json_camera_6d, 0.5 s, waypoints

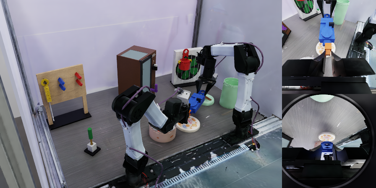R 341 -4 1394, -14 94 32, 84 28 -46, 38. L 223 99 1233, 55 -26 79, 83 27 -49, 16. Camera 853, 0 -85 -52
{"right": {"position": [0.341, -0.004, 1.394], "rotation": [0.522, -0.207, 0.827, 0.842, 0.281, -0.461], "gripper": 0.038}, "left": {"position": [0.223, 0.099, 1.233], "rotation": [0.087, -0.926, -0.367, 0.830, 0.271, -0.488], "gripper": 0.016}}

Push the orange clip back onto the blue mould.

{"right": {"position": [0.343, -0.004, 1.396], "rotation": [0.531, -0.213, 0.820, 0.839, 0.267, -0.473], "gripper": 0.000}, "left": {"position": [0.220, 0.101, 1.233], "rotation": [0.100, -0.930, -0.355, 0.840, 0.270, -0.471], "gripper": 0.000}}
